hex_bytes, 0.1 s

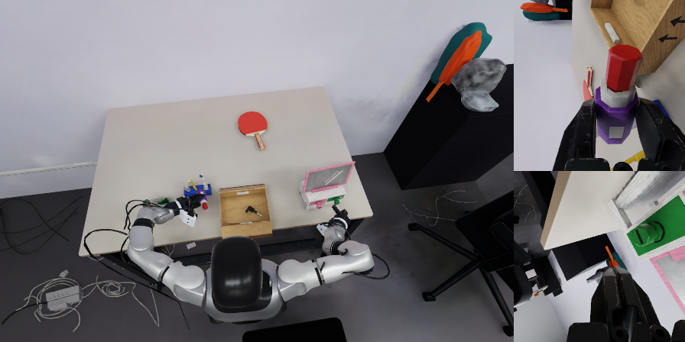R 326 964 427, 46 50 74, -60 -44 67, 0. L -221 937 470, 74 38 55, -27 93 -26, 30. Camera 1051, -1 84 54, 100 1 0

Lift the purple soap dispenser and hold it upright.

800800800800800800FFF7F17D78208217F671AFFF
